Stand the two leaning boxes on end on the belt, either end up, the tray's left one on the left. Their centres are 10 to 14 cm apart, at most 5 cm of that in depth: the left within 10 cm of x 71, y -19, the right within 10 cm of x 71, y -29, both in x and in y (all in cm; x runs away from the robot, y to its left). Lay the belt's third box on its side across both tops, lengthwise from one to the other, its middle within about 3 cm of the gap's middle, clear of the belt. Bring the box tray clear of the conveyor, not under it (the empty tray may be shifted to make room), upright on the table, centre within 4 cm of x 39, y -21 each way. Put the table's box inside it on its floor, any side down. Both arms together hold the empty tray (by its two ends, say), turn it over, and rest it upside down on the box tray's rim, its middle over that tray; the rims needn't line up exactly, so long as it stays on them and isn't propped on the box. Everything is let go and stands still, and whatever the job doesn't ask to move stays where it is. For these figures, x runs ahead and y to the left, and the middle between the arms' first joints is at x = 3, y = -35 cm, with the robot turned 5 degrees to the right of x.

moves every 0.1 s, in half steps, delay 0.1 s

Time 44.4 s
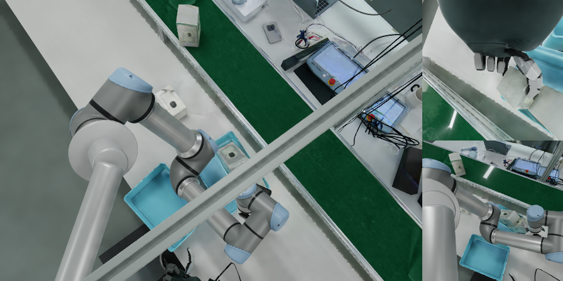C575 R466844226478496598403493478096 L550838286517570569542559431089

L499504506
L499504506
L498504504
hold
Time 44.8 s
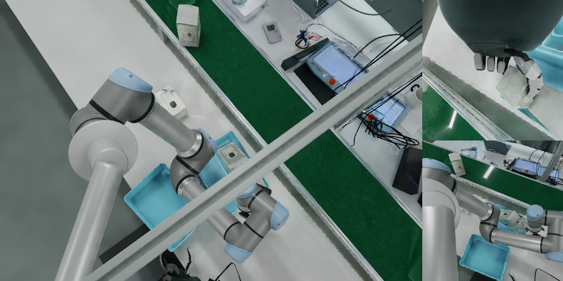C575 R466844226478496598403493478096 L550839287517570569542559431089

L499502502500500500463
L500500500500500500463
L501498498500500500479
L501498498500500500489
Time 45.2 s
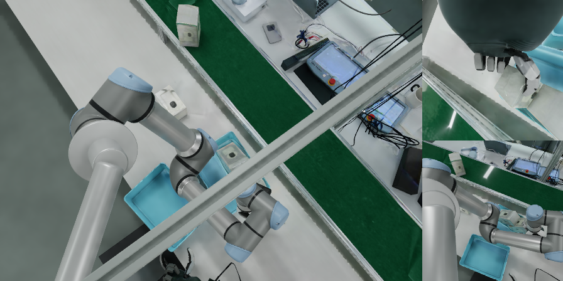C575 R466844226478496598403493478096 L550839287516570570542559431072

L501498498500500500489
L501498498500500500489
L492488514490500493490
L483478528480500486490
L476476538472500483490
L474478543471500482490
